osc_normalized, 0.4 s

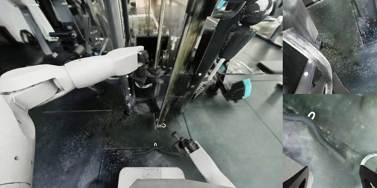R 341 -222 304, 25 16 -95, 57 -82 1, 71. L 611 72 746, -3 1 -100, -92 39 3, 9. Base. Camera 158 63 1213, 63 1 -78, 0 -100 -2

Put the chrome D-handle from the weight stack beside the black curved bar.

[0.000, 0.000, 0.000, 0.000, 0.000, 0.000, -0.60, -0.599, 0.049, -0.060, -0.006, -0.008, -0.010, 1.00, 0.000, 0.000, 0.000]
